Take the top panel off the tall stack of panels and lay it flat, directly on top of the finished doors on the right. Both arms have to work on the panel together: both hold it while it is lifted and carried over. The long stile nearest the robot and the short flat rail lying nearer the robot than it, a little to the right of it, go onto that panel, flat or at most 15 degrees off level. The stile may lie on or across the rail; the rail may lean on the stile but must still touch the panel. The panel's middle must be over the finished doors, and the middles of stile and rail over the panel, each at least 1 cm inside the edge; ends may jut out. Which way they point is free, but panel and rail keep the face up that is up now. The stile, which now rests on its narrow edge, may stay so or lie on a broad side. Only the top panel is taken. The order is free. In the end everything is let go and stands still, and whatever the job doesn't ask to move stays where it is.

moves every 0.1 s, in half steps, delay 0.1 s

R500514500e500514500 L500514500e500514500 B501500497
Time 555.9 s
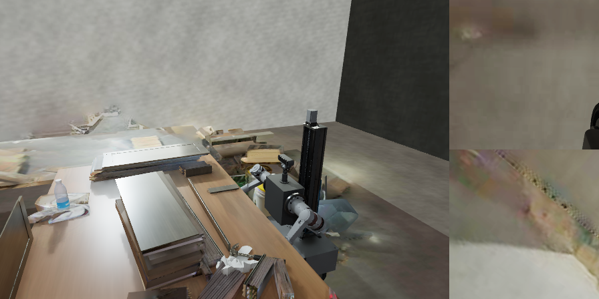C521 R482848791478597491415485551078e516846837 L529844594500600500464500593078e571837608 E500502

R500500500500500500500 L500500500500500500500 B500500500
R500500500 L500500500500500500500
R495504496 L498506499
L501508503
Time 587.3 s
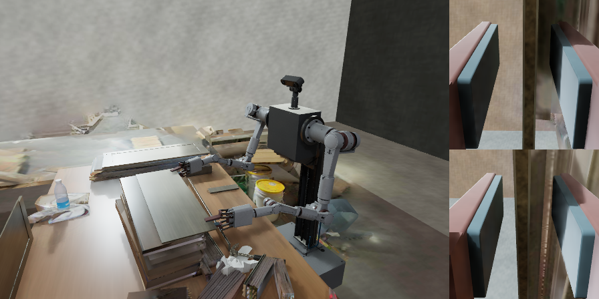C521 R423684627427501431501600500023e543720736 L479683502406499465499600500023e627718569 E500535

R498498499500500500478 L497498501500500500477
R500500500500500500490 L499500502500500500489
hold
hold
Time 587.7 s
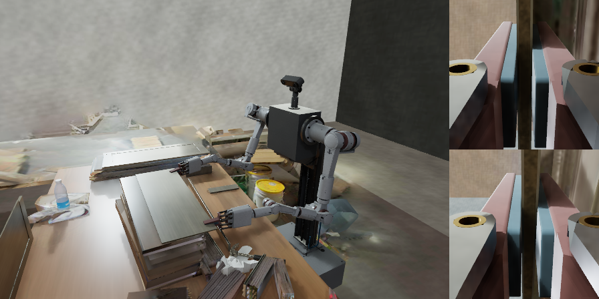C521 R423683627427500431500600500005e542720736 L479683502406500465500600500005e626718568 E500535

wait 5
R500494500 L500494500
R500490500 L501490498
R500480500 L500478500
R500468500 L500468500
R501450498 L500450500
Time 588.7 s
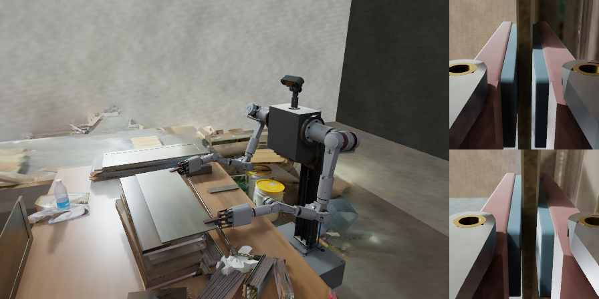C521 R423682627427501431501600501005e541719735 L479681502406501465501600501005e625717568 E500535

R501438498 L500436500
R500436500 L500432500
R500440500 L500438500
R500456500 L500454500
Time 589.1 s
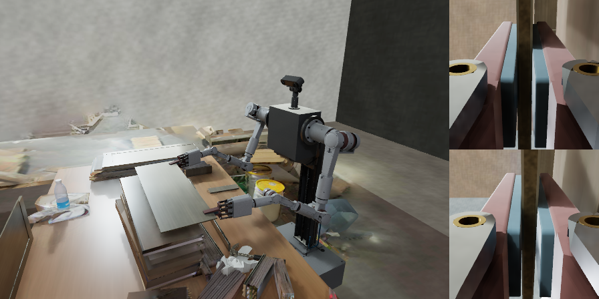C521 R423670627427501431501600501005e540717729 L479670502406501465501600501005e622715564 E500535

R500470500 L500468500
R501486498 L500484500
R500494500e490500506 L500492500e501496489
Re491500509 Le503498490
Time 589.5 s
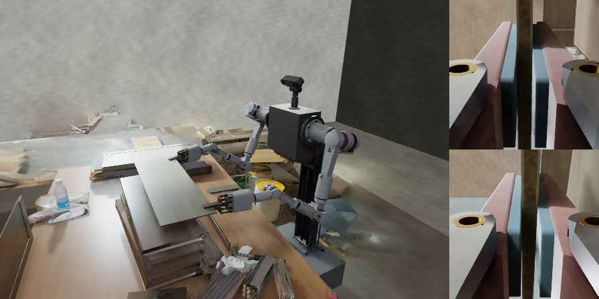C521 R423665627427501431501600500005e538716726 L479664502406501465500600501005e620714562 E500535

hold
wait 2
B499495494
B499490488
B498486483
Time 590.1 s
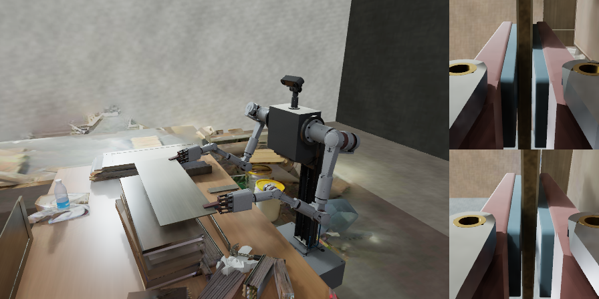C521 R423664628427501431501600500005e538716727 L478664502406501465500600501005e619714562 E500535

B498482482
B498481480
B499481479
B499481479
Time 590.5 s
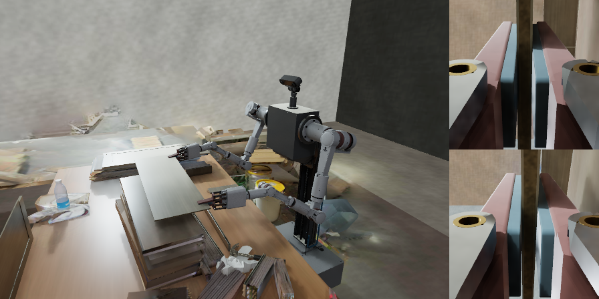C521 R420664638425501434501600500005e538716733 L471664511405501468500600501005e615714565 E500535

B499481479
B499481479
B499481479
B499481479
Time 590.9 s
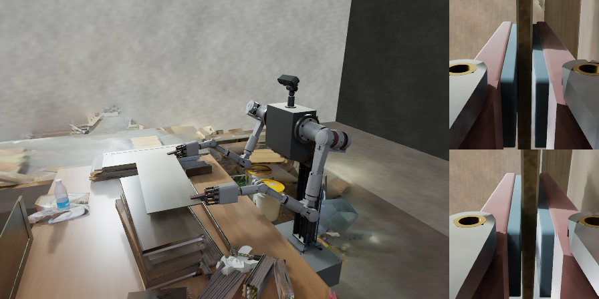C521 R416664650423501437501600500005e538716740 L463664521404501472500600500005e608714570 E500535

B499481479
B499481478
B499481478
B499481478
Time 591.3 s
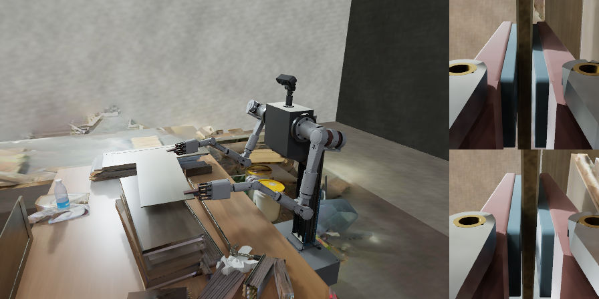C521 R413664662420501440501600500005e538716748 L454664532403501475500600500005e602714575 E500535

B499481479
B498482479
B498482479
B498482479
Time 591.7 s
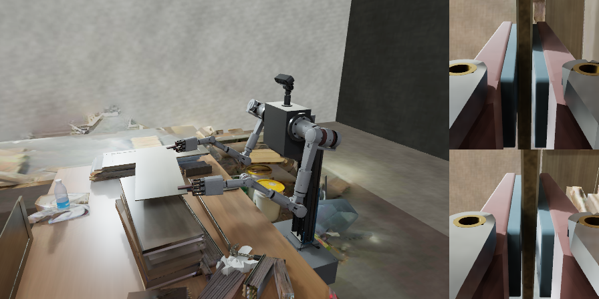C521 R410664675418501443501600500005e539716755 L446664543402501479500600500005e595714580 E500535

B498481479
B497481479
B497481479
B497481479
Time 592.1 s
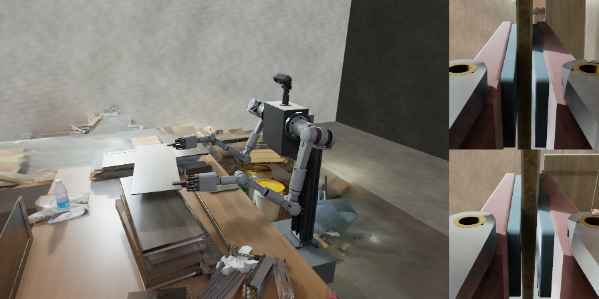C521 R408664688415501447501600500005e540716763 L439664554401501483500600500005e589714585 E500535

B497481478
B497481478
B497481479
B497481479
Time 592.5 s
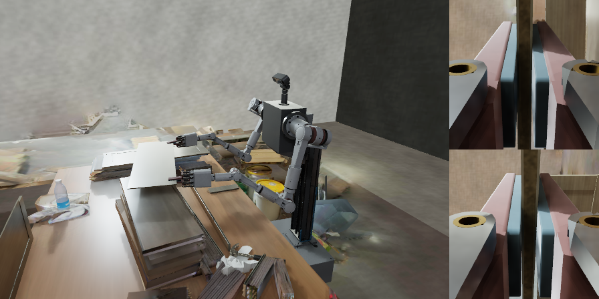C521 R407664700413501450501600500005e541716770 L432664566401501487500600500005e583714590 E500535

B497481479
B497481479
B497481479
B497481479
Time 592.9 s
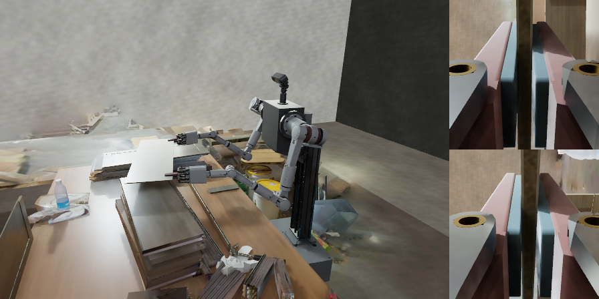C521 R406664713411501454501600500005e543716777 L425664578400501491501600500005e578714596 E500535

B497481479
B497481479
B497481478
B497481479
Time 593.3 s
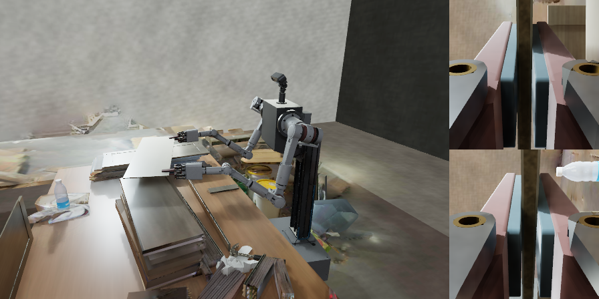C521 R405664726410501457501600500005e545716785 L419664590400501495501600500005e572714602 E500535

B497481478
B497481479
B497481479
B497481479
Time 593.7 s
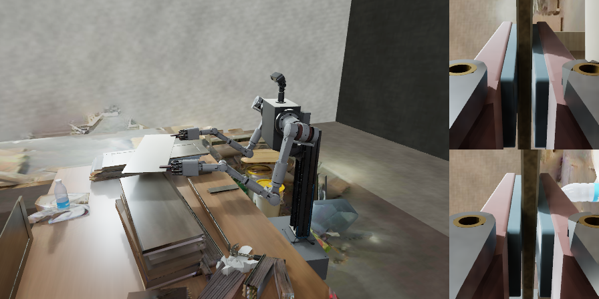C521 R405664741408501461501600500005e548716793 L413664604400501500501600500005e567714609 E500535

B497482479
B497482479
B497481479
B497481478
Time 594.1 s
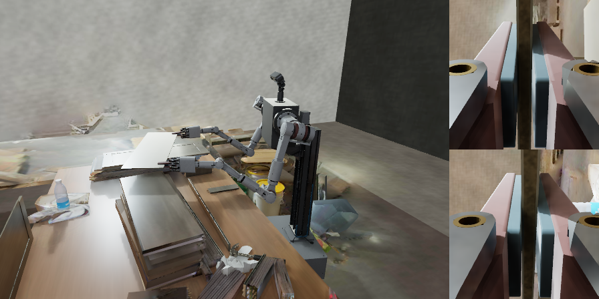C521 R406664752406501465501600500005e550716799 L409664615400501503501600500005e563714615 E500535

B497481478
B497481478
B497481479
B498486485
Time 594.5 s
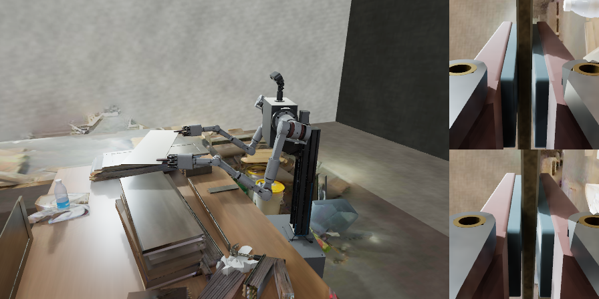C521 R407664765405501469501600500005e553716806 L405664628400501508501600500005e558714621 E500535

B499491490
B499495495
hold
hold
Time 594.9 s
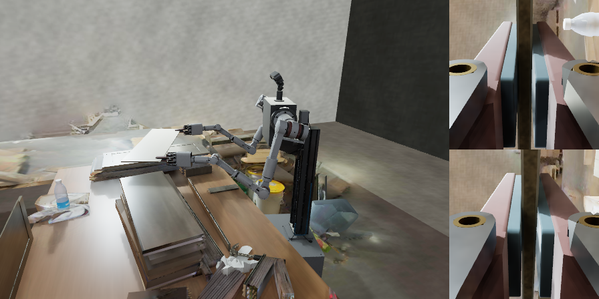C521 R408664772404501471501600500005e555716810 L402664635400501510501600500005e556714625 E500535

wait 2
R508502508 L498500510500502500497
R517504519500504500497 L495502522500504500497
R534506539500510500497 L490506544498508500497
R548510552500512500497 L486512559498512500497
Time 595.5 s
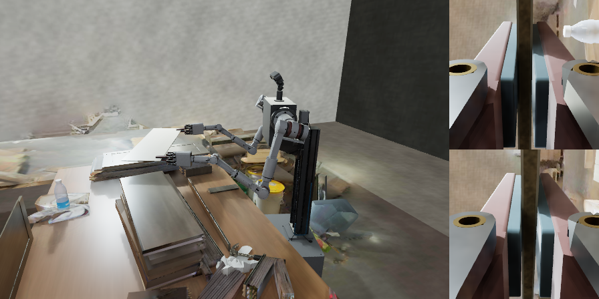C521 R411664775404501473501600500005e558717810 L402664639401500512500600501005e555714625 E500535

R559516567500516500497 L483516577498516500497
R567522577500518500497 L480522589498518500497
R571532577500518498497e594514504 L478526593498520500497e481488485
R571536575500520498497 L478532595498520500497e477486483
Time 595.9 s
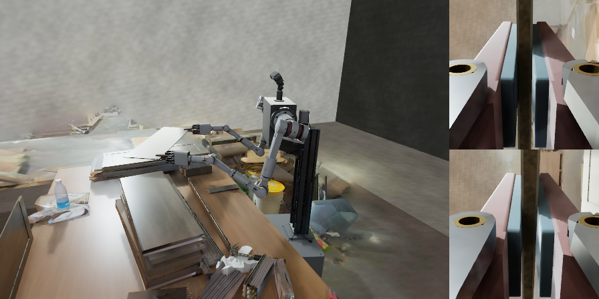C521 R424668791401501485501600500005e575720809 L398668656403500525501600501005e552712625 E500535

R567540573500520500497 L480538597498518500497
R567544571500518500497 L480542597498518500497
R565546569500518498497 L478546597498518500497
R563550567500518498497 L480546597498518500497
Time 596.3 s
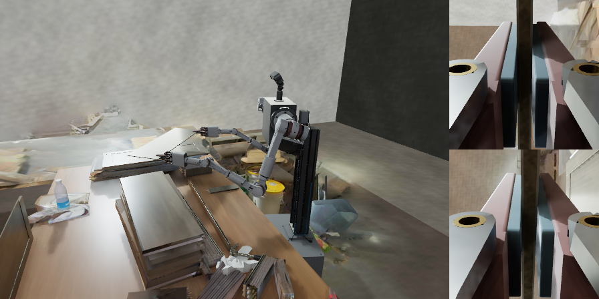C521 R439677807400501500501600500005e596720808 L393677677408500538501600501005e547709623 E500535

R559552563500516498497 L480548595498518500497
R558554558500516498497 L482548593498518500497
R554556556500518498497 L482550593498516500497
R552556556500516498497 L482554593498516500497
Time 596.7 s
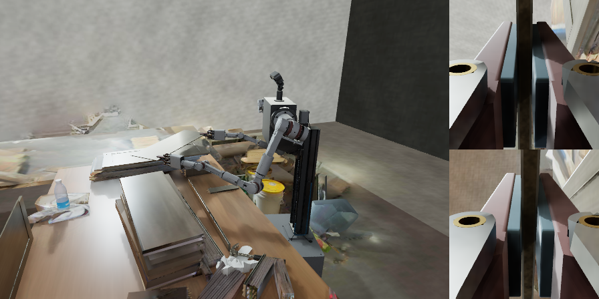C521 R453689822401501515501600500005e616715805 L389689701414501552501600500005e537704624 E500535

R552556554500516500497e563472487 L484556593500516500497
R550558552500516500497 L482556589498516500497
R540556542500512498497 L485550577498514500497
R533552535500510498497 L487544564498510502497
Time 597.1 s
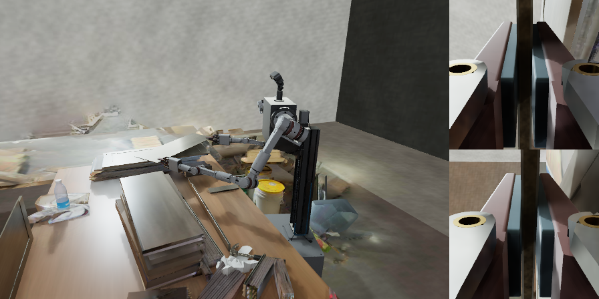C521 R462699832403501525501600500005e627710801 L386700718421501561501600500005e528698627 E500535

R523542525500508500497 L492540544498506500497
R514536513 L497536526498504500497
R506528504 L498526512
R502522502 L498520504
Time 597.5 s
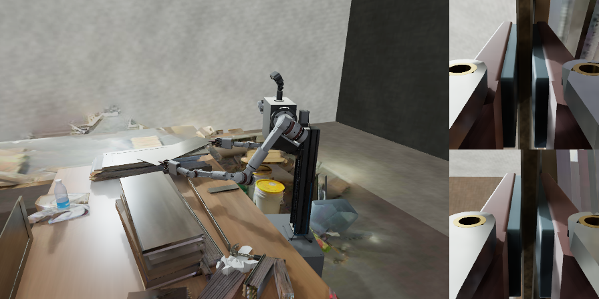C521 R466707836404501529501600500005e631707800 L384708726423501564501600500005e522693631 E500535

R500514502 L500514500
R500508500 L500510500
L500508500
L500504498
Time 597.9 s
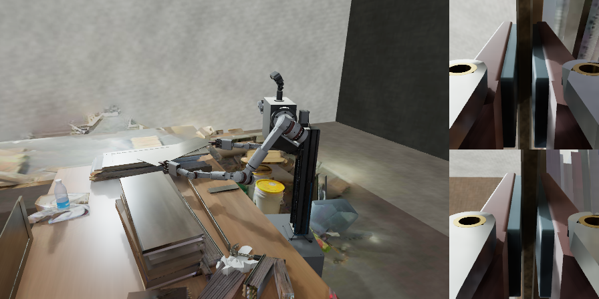C521 R467709837404500529500600500005e631707800 L384709727424500565500600501005e522692632 E500535

hold
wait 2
R500500500500502500529 L500502500500500500529
R500500500500502500529 L500502500500500500529
R500500500500500498521 L500502500498500500521
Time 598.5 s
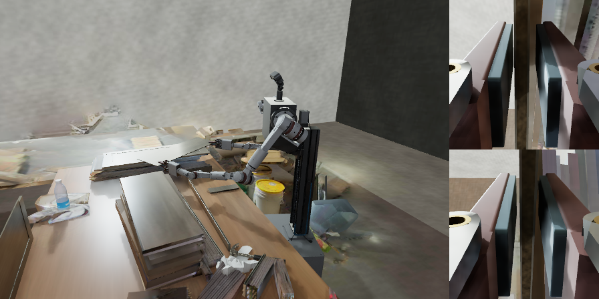C521 R467710837405501530501600500019e631707800 L384710727424500564500600501019e522692632 E500535

R500500500500500498505 L500498500500500500505
hold
hold
hold
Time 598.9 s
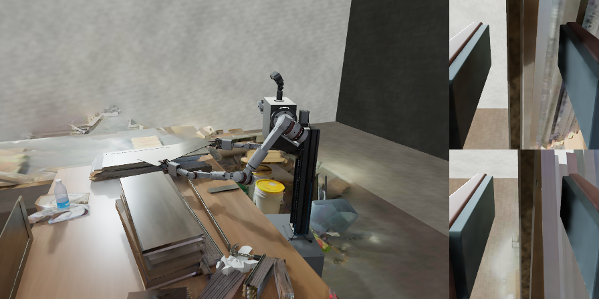C521 R467710837405501530501600500031e632707800 L384710726423500564501600501031e522693632 E500535

R506500494 L506500494
R514500491 L514500491
R527500481 L527498479
R537502471 L537502469
R545498466 L543496464
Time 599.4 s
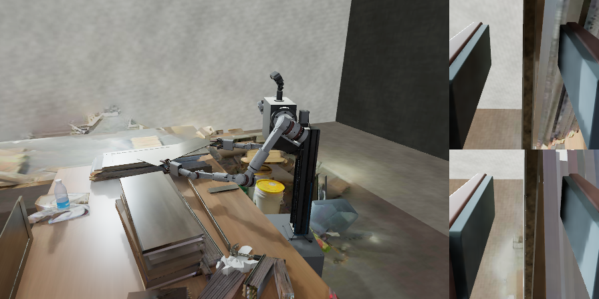C521 R471709834405501530501600500031e635704797 L388709724424500565501600502031e526696628 E500535

R550492462 L550492462
R539476470 L539474468
R527462477e529470487 L527460473
R493452476506498494540e499490478 L509440470500498500500
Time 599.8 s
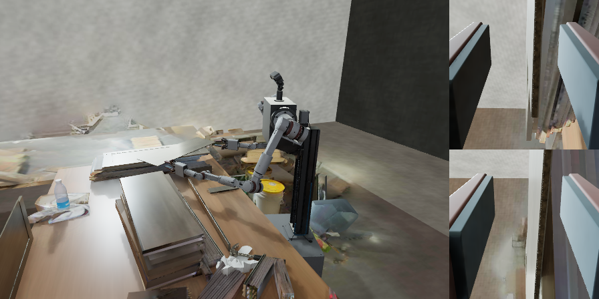C521 R480705827405501530501600500031e643696791 L398706717424500565501600501031e535701620 E500535

R463448471508496490540 L491424464500494500500
R435450465517496487535 L478416445500490502500
R412460456523494481517 L471414429500488502500
R402462458525492479506 L469418413500486500500
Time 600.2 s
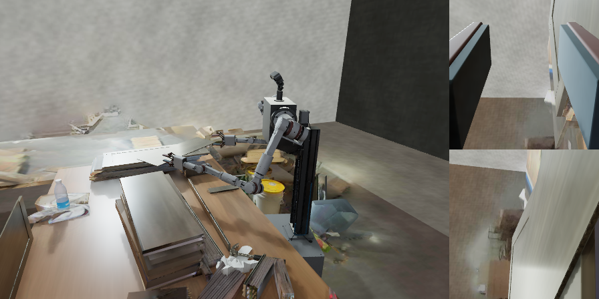C521 R470697820404509527513598512074e634698784 L395690708420500560501600500031e536701616 E500535

R397464462529490477500 L470416403500484500500
R405466470531488475500 L476420393500482502500
R413466479533486475500e350564550 L482424389500482502500
R424468487533484475500e347562578 L490434384500482500500
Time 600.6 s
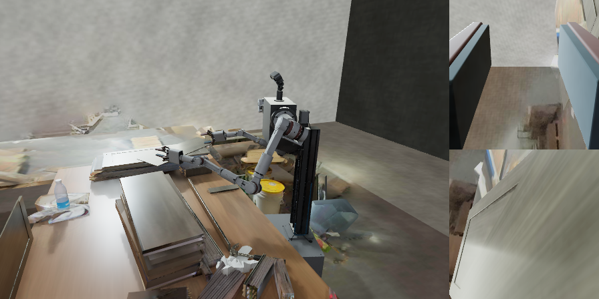C521 R450693812405524522530589535077e606709783 L389673686413500550501600500031e536699611 E500535

R434470493535482475500 L499440378500480500500
R444472496533480475500 L507446374500480500500
R452476496533478475500e359512583 L511454374500480500500e524488449
R462478499533476477500e366506595 L519464371500480502500e532492445
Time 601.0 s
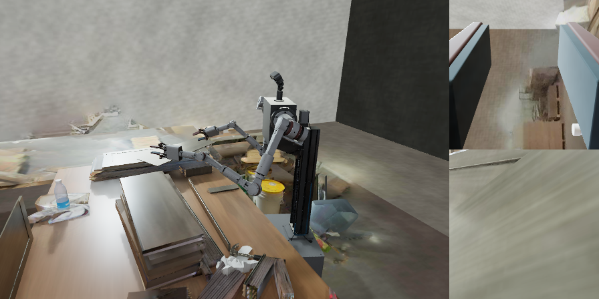C521 R437689809409539516540568561077e576716796 L389659659407500537501600500031e540698604 E500535

R470480505535474477500 L527470371498482502500
R480486501533474475500 L535480371500480500500
R486488497531472477500 L541484369500480500500
R494494498531468477500e418474555 L549494374500480500500
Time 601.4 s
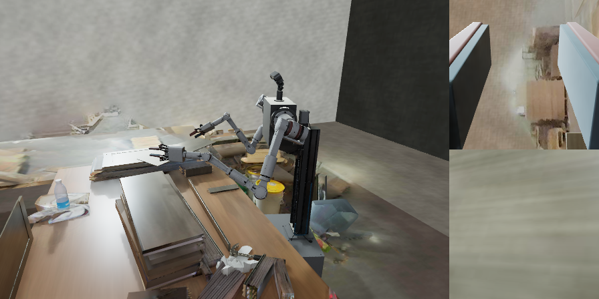C521 R432687809416554509535541584077e552714810 L395653631403500522500600500031e549697594 E500535

R500494498531468477500e422470557 L555498374498480500500
R504496500529468479500 L562510382500480498500
R508498496527466479500 L566514382500480498500
R510500496523468483500 L560516400500482500500
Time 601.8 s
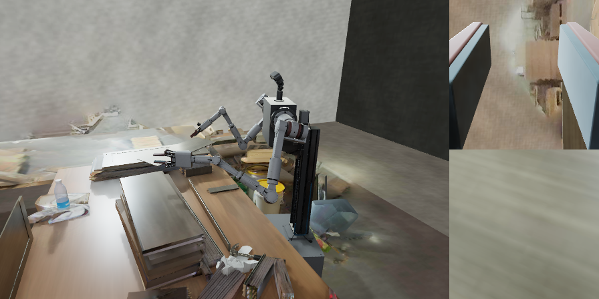C521 R433688807426567501515515598077e536709820 L408653604400500507500600500031e562700588 E500535

R510500496519472487500 L555516416498484500500
R508502498512482488500 L540512442500490500500e549500484
R506500498508488492500 L525510463500494500500e533496485
R504498498504494498500 L513506482
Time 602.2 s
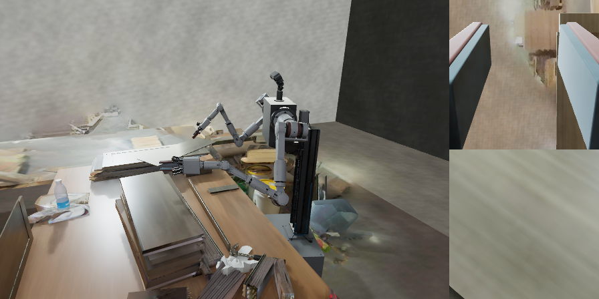C521 R435688806433574497498502600077e529704825 L418656588400500497500600500031e574702585 E500535

L502502496
L500500500
hold
B500504505
B501508511
B501512516
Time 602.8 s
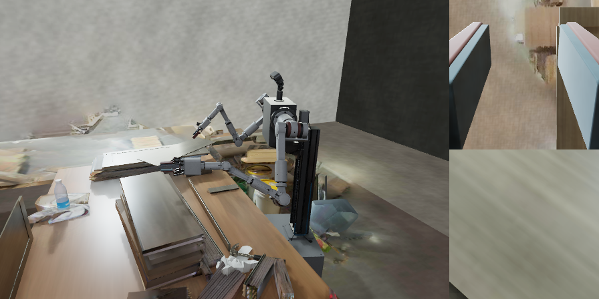C521 R435688806433575497496501600077e528704825 L419656587400500496500600500031e576702584 E500535

B501515518
B502516520
B502516521
B502516521
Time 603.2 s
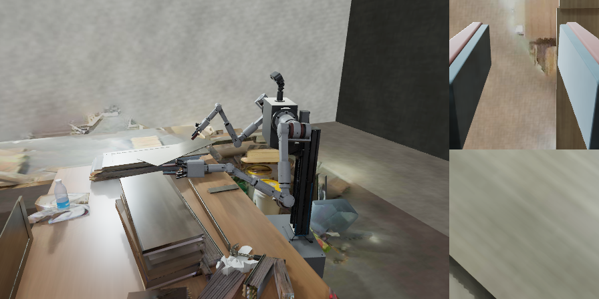C521 R433688797434575494493501600077e525704819 L424656577400500493500600500031e581702580 E500535

B502516521
B502516521
B502516521
B503516521
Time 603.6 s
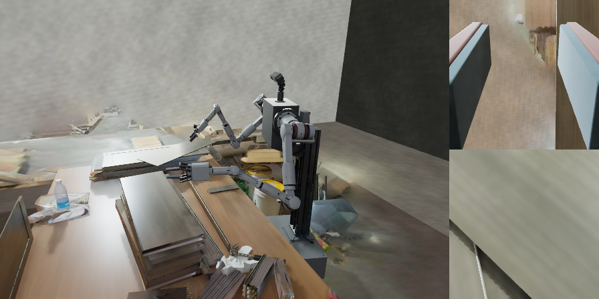C521 R431688786434575492489501599077e522704812 L431656566401500489500600500031e587702575 E500535

B503516521
B503516521
B502516521
B502516521
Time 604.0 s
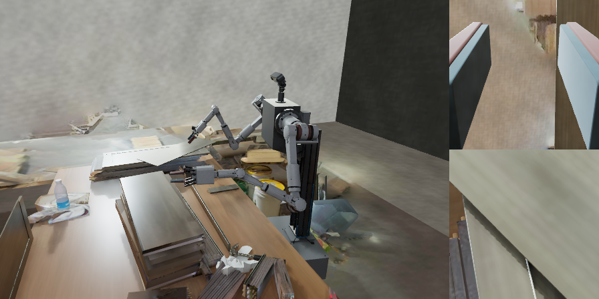C521 R429688774434575489485501599077e519704804 L437656555401500485500600500031e593702571 E500535

B502516521
B502516521
B502516521
B503516521
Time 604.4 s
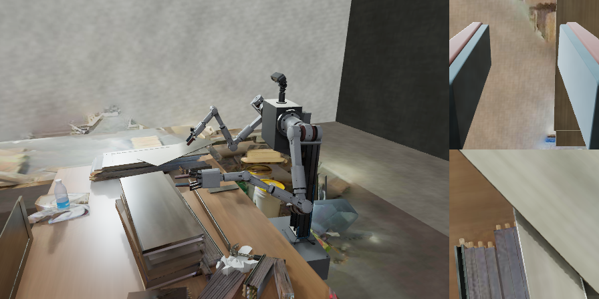C521 R427688763435575486481501598077e516704797 L445656545402500481500600500031e599702566 E500535

B503516521
B503516521
B502516521
B502516521
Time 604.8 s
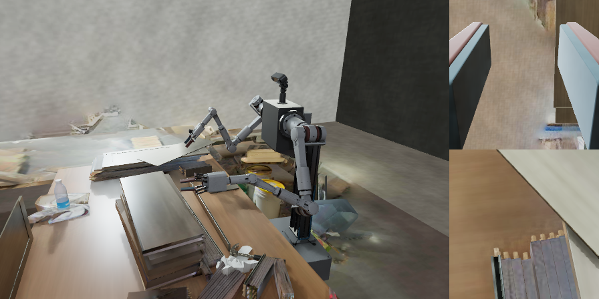C521 R426688752435575484477501597077e513704789 L452656534403500477500600500031e606702562 E500535

B502516521
B502516521
B503516521
B503516521
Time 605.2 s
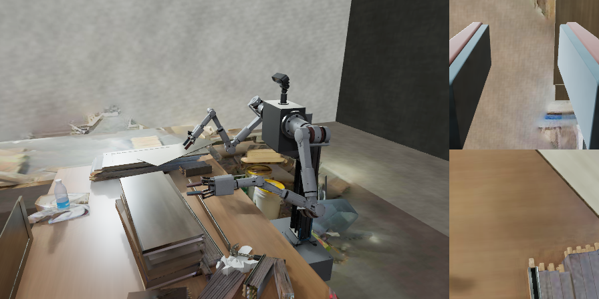C521 R425688741436575481473501596077e511704781 L460656524404500473500600500031e613702558 E500535

B503516521
B503516521
B502516521
B502516521
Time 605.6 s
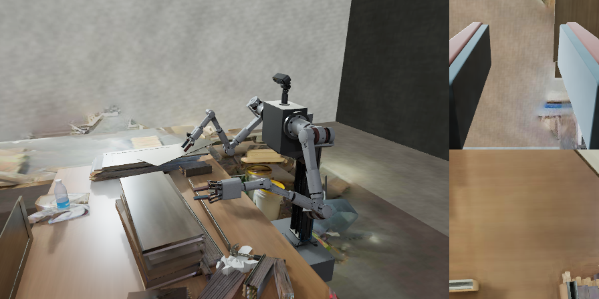C521 R425688729437575479469501595077e509704773 L468656514405500469500600500031e620702554 E500535

B502516520
B502516520
B502512515
B502508510
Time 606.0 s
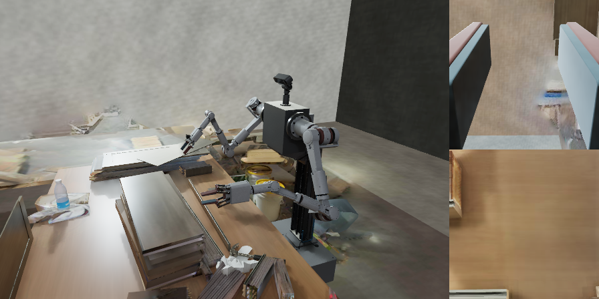C521 R425688718438575476465501594077e508704766 L477656505406500466500600500031e626702551 E500535

B502504506
hold
hold
hold
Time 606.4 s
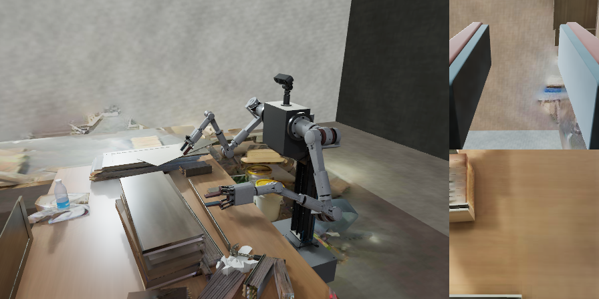C521 R425688715438575475464501593077e507704763 L480656502406500465500600500031e629702550 E500535

hold
R513504494501500496500
R527508487503500493500
R552518475506500485500
R577524465508502479500
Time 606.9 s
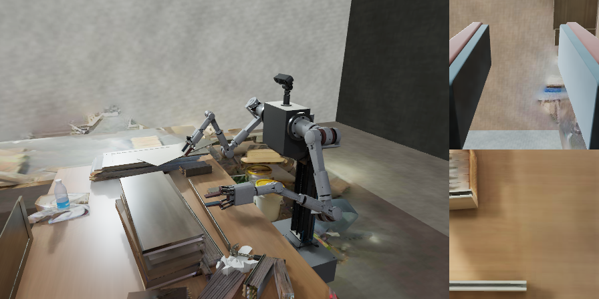C521 R430690713442578478465500594077e507703761 L480656502407500465500600500031e629702550 E500535

R596534457509500478500
R608544453510500474500
R610550459510500474500
R611554463507500477500
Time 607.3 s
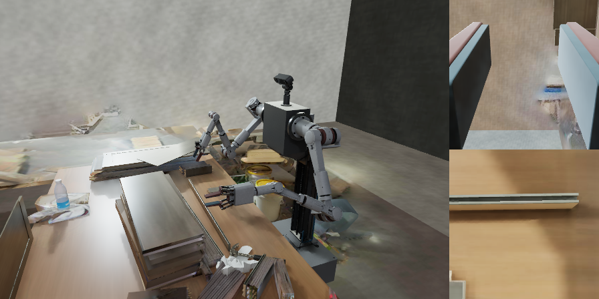C521 R451698705457589484466500594077e511703751 L480656502407500464500600500031e629702550 E500535

R612560470509500478500e543518482
R613562473509500476500e542518490
R611562478509500478500
R612564483508500479500
